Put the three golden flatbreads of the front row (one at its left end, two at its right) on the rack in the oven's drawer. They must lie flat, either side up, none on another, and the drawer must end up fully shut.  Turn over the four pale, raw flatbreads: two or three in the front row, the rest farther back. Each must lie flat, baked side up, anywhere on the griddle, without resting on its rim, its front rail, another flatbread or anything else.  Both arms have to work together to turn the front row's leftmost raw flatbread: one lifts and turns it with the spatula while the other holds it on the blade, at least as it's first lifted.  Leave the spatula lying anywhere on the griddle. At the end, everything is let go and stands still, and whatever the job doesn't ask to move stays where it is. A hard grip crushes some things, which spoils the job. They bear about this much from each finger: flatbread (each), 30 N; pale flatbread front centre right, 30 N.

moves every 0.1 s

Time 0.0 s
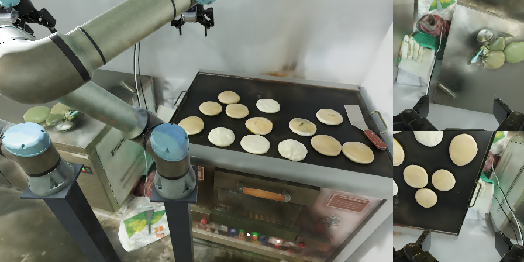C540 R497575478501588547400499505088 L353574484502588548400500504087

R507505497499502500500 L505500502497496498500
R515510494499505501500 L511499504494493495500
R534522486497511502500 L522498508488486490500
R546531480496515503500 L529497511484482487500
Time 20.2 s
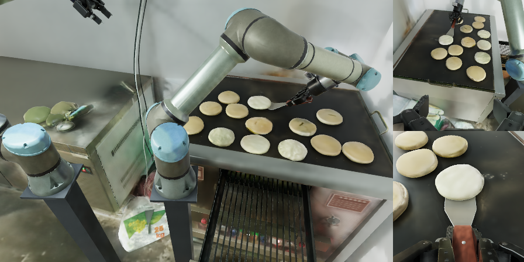C540 R611663492444576532552502586029 L409568506569572491487500401087

R501490499506500511490
R501478500502500505490
R501481500
R500491501
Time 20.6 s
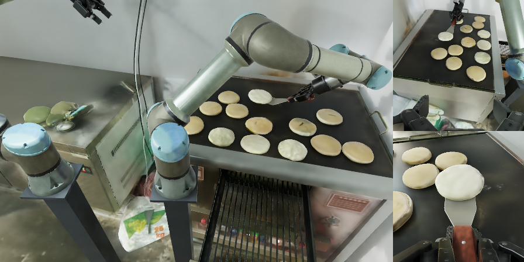C540 R612658492439571535551502586029 L409568506569572491487500401087

hold
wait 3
R503501499501503501490
R505502498502505503490
R512501495502513502490
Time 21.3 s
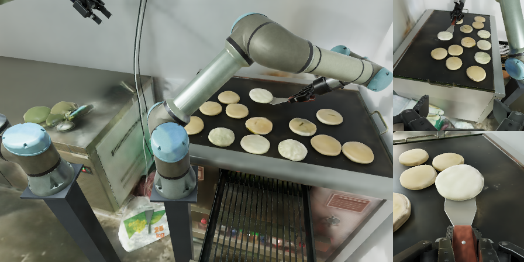C540 R613658492439570539555502583029 L409568506569572491487500401087

R516501493501519502490
R519499493500525500490
R519497496499527499490
R513500498498522498490
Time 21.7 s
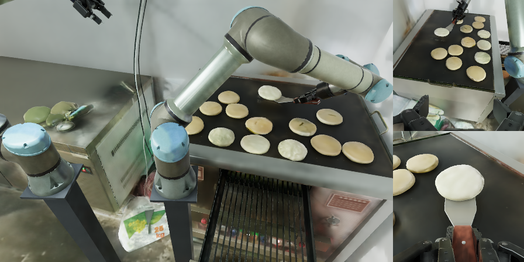C540 R619658490454570555578502563029 L409568506569572491487500401087

R509504499497515498490
R503508500497506498490
R501508501497503498490
R528498519508490477490
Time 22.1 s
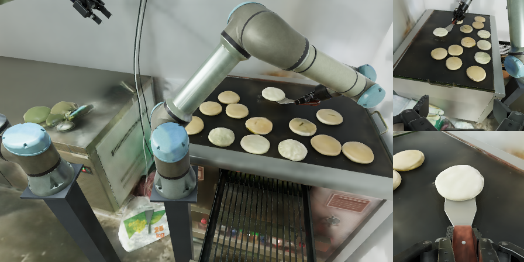C540 R622660491462573557583499556029 L409568506569572491487500401087

R557486538518480457490
R553463540522472440490
R527450528518475439490
R472420501513479436490
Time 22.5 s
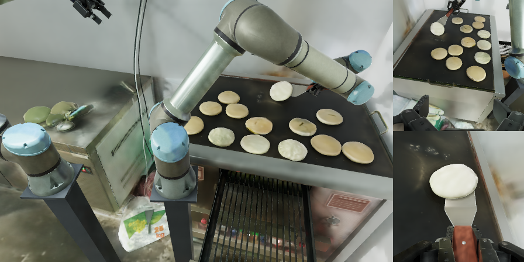C540 R636646502497573568538438568029 L409568506569572491487500401087

R437401484510483435490
R399409462507489445490
R392431454505494457490
R421465463502498478490
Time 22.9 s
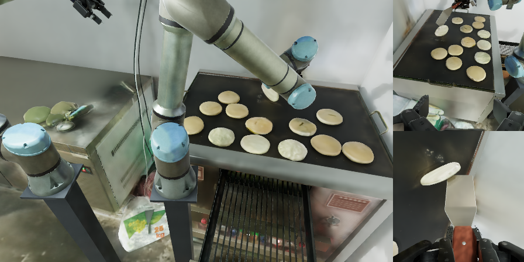C540 R602616490530557577482425563029 L409568506569572491487500401087

R459482480500499491490
R492498494
R496500497
hold
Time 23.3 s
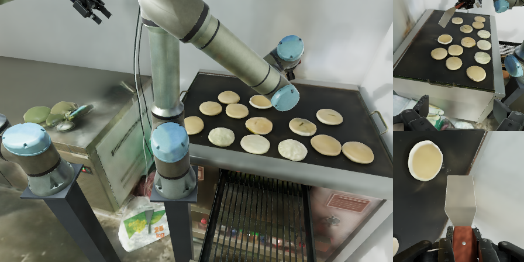C540 R596613487532556577478426563029 L409568506569572491487500401087

hold
R498501498498499502490
R494502498495498504490
R487502496488495510490
R481504497483493514490
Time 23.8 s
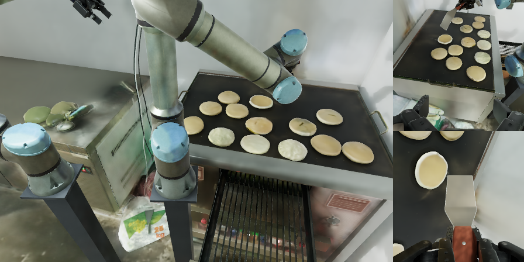C540 R593614486524565572482430569029 L409568506569572491487500401087

R474508496478491518490
R471513497476490519490
R468520498474489521490
R468525499474489521490
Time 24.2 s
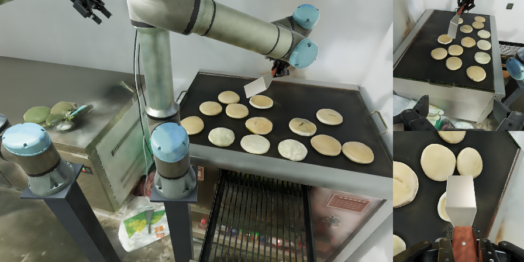C540 R582620484496587549487451586029 L409568506569572491487500401087

R465532500474490522490
R464535500475490521490
R460542499475490522490
R458546497475489521490
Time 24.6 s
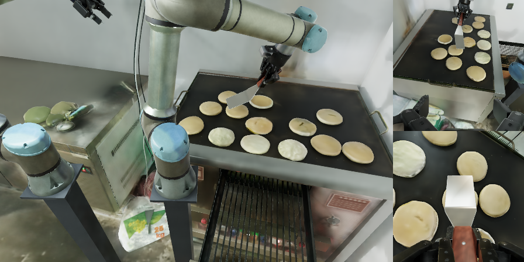C540 R567633484467593517485477596029 L409568506569572491487500401087

R457548496476490520490
R458547495477490519490
R469535496484493514490
R479524497489495509490
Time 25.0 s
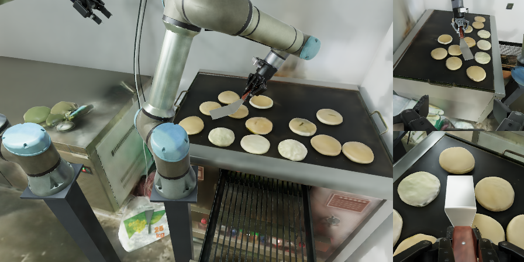C540 R554648482447584489477498597029 L409568506569572491487500401087

R491510498496499503490
R496505499
hold
hold
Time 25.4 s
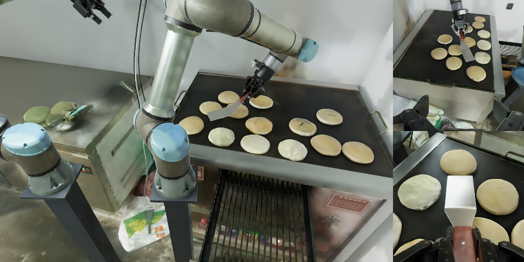C540 R552650482446583486476500597029 L409568506569572491487500401087

hold
R501508498499500501490
R501516496499500503490
R499523496
R497523497
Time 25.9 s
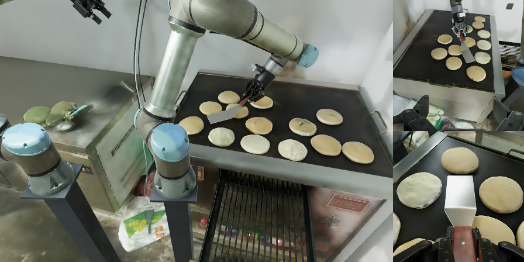C540 R552656480444582486476501597029 L409568506569572491487500401087

R497519499
R498516500
R436512484500500501490
R372509468500500503490
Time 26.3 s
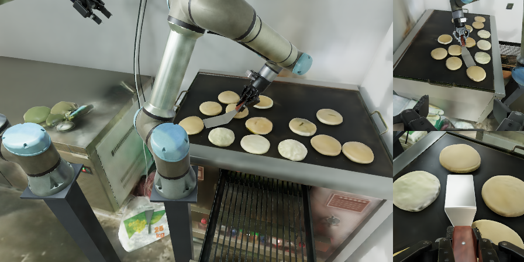C540 R548661479444581486476501597029 L409568506569572491487500401087

R377507469499500506490
R433507484498500508490
R482506496497500512490
R491502497496499516490
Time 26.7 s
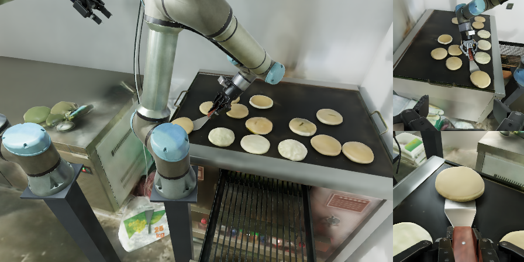C540 R514663470434573483476501597029 L409568506569572491487500401087

R501488500497500512490
R500476500499500505490
R500480501
R500491501
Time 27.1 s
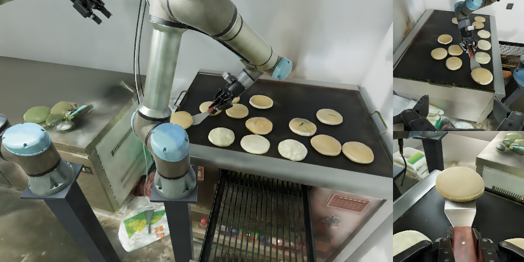C540 R514657470429568482476500597029 L409568506569572491487500401087

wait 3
R503500495
R507500490500501500490
R516500475500503500490
R521500465499505500490
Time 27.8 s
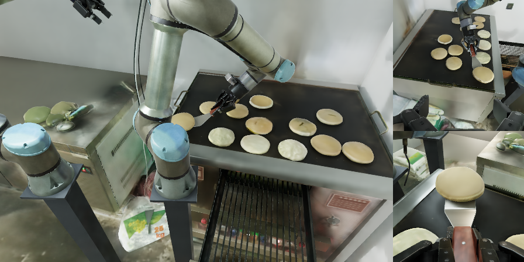C540 R518657465429568484478500598029 L409568506569572491487500401087

R532500447500508500490
R538500438500509500490
R544500428500511500490
R544500426500511500490
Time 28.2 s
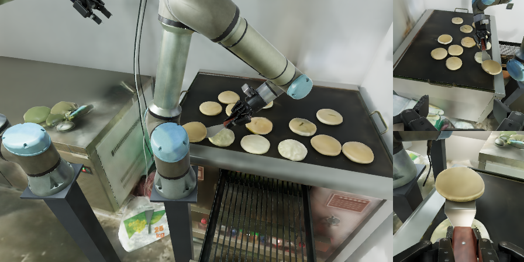C540 R532657443427568493490501600029 L409568506569572491487500401087

R544500423500511500490
R544500424500511500490
R543500424500511500490
R543500424500511500490
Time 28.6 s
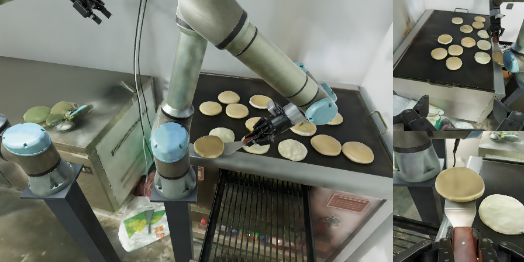C540 R549657415427568503505500600029 L409568506569572491487500401087

R542500424500510500490
R542500424500511500490
R541501426500511500490
R539502427500511500490
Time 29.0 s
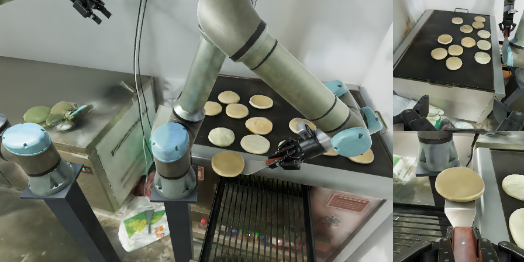C540 R565657387429569513519500598029 L409568506569572491487500401087

R533510440500508500490
R526517450500507500490
R517534470499505499490
R511545481499503498490
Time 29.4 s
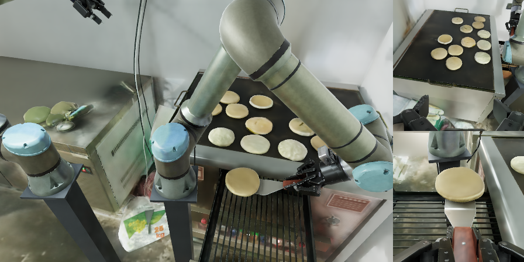C540 R574666371431570519527501596029 L409568506569572491487500401087

R504556497499501498490
R501560502500500498490
R499552505499500497490
R499542505499500496490
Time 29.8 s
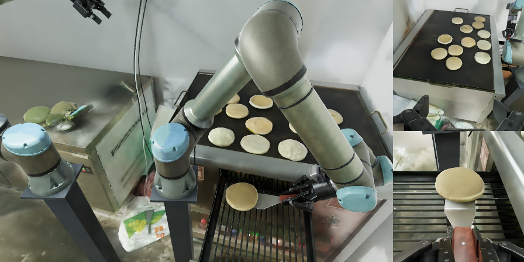C540 R575685371434572518527501596029 L409568506569572491487500401087

R496516504497500490490
R494498503496500485490
R490481503494500480490
R489479503494500479490
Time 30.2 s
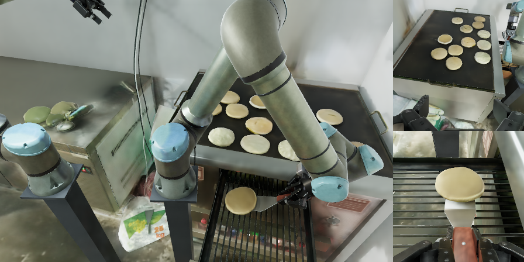C540 R573685372449585514528501596029 L409568506569572491487500401087

R491483502495500482490
R496487501497500486490
R512494496498500493490
R525497493
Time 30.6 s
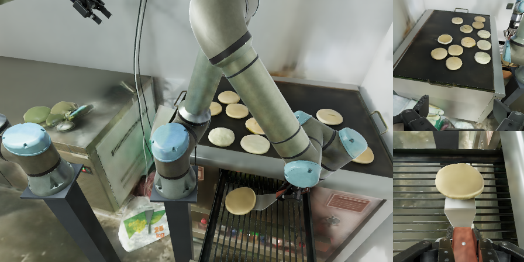C540 R573681372463592511528500596029 L409568506569572491487500401087

R538500489
R540500489
R541500488
R539501489
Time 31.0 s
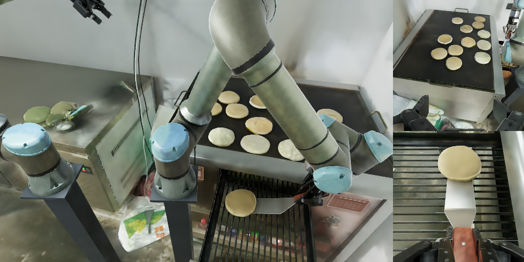C540 R588680368463592510528500596029 L409568506569572491487500401087

R532503491502500506490
R527504493503500511490
R518504495504500513490
R512504496503500511490
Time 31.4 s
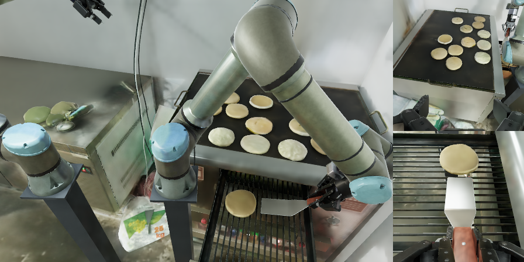C540 R597681366452587514528500596029 L409568506569572491487500401087

R505503498502500506490
R502502499
hold
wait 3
R500492500
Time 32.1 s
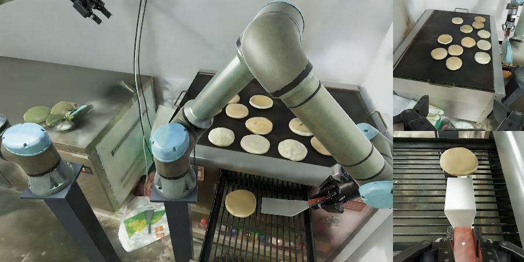C540 R598682365449585515528500596029 L409568506569572491487500401087

R501485500500500501490
R502464499501500503490
R504450499501500504490
R505438497502501504490
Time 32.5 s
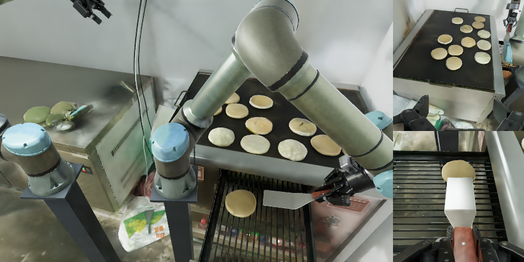C540 R599668365446583516528500596029 L409568506569572491487500401087

R506437497501502504490
R514448489501512503490
R521461482499521502490
R528480472497535500490
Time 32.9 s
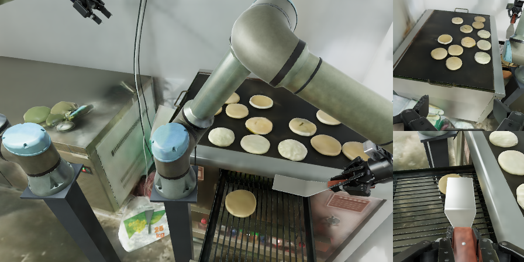C540 R603652362446581523540500592029 L409568506569572491487500401087

R529489470496543500490
R525495472495550499490
R520495478495551499490
R511494490495552499490
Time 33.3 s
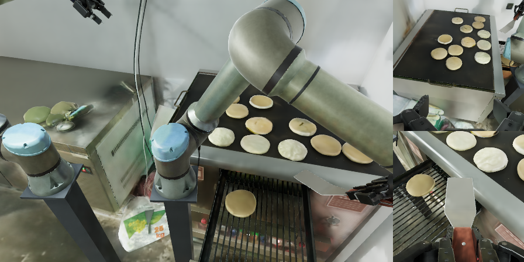C540 R613648352471584546588504547029 L409568506569572491487500401087

R508492498495552499490
R504492513495552498490
R504493521495551498490
R504493532495548499490
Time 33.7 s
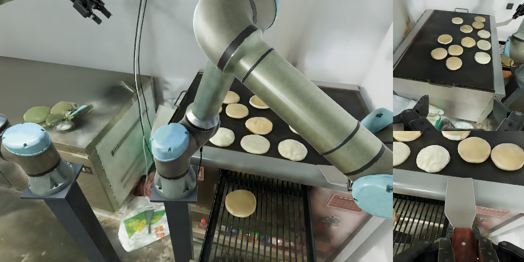C540 R615646357506587548598503482029 L409568506569572491487500401087

R506494537496545499490
R508495542496540499490
R510496543497537499490
R509497534498526499490
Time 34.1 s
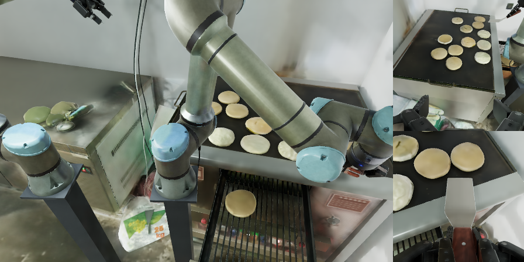C540 R618644371529589535577500437029 L409568506569572491487500401087

R507499525498518500490
R504500511499508500490
R502500506500504500490
hold
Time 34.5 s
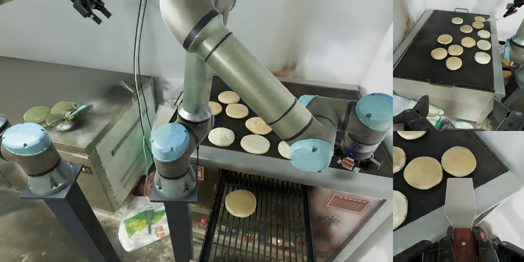C540 R619644376533589531570499428029 L409568506569572491487500401087

hold
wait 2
R499508500500500499490
R499517500501499498490
R500523502
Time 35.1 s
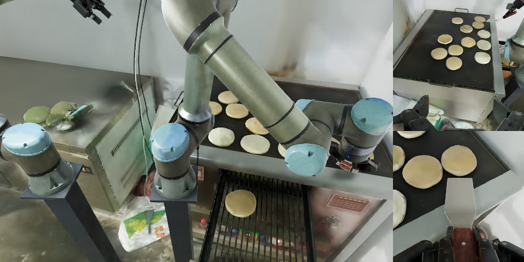C540 R619647376534589531570498429029 L409568506569572491487500401087

R501523502
R501519502
R500517501
R543524542508500493490
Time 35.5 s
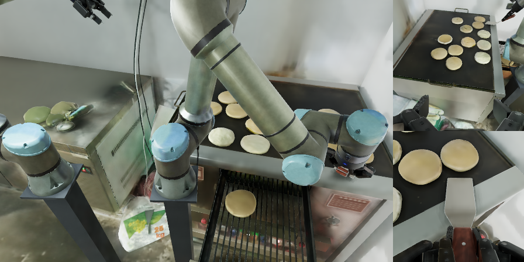C540 R621654378535588532570498429029 L409568506569572491487500401087

R585534584515500485490
R581531583515500485490
R546519548510500490490
R514506513509500491490
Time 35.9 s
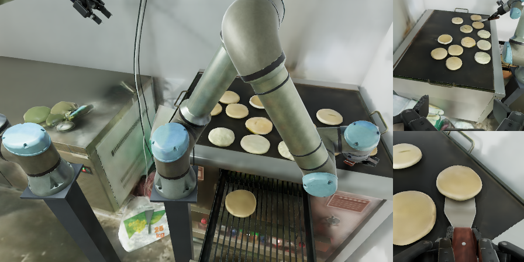C540 R644663401549575546570498428029 L409568506569572491487500401087

R506502506512500488490
R499488499508500492490
R500477500503500497490
R500479500
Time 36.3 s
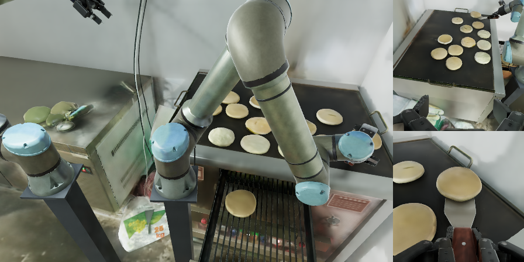C540 R644660402554566552570499428029 L409568506569572491487500401087

R501491501
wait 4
R495500496
R490500492500499500490
R476500482500498500490
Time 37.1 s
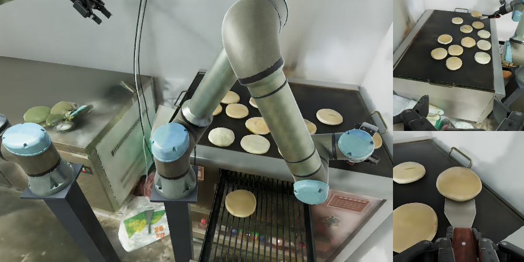C540 R642658400554566552570499429029 L409568506569572491487500401087

R467499475500497500490
R453499465500496500490
R447498460500495500490
R442499457500495500490
